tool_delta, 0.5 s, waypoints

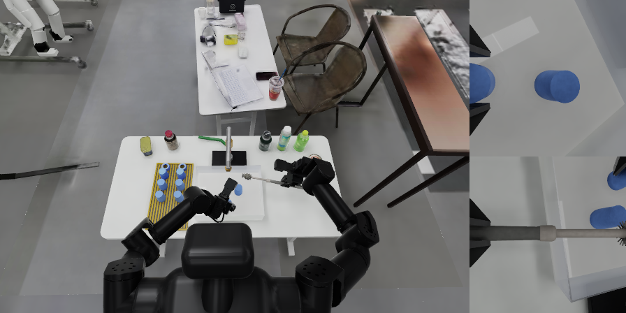R 255 1140 503, -33 94 4, 12 0 99, 15. L -18 1210 421, 21 91 37, 86 1 -50, 50. Camera 1252, 1 87 49, 100 -1 0

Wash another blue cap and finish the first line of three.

R500500500500500500485 L501502500500500499472
